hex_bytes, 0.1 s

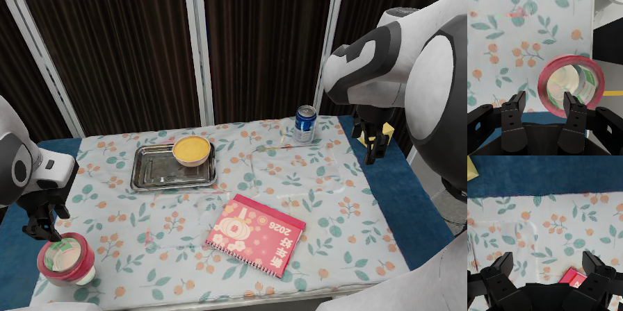R 288 596 592, 0 100 0, 8 0 -100, 85. L -393 626 413, 0 100 0, 2 0 -100, 48. Camera 804, -2 72 70, 100 3 0

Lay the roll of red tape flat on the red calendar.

8008008008008008000098047FA8638008008006F7
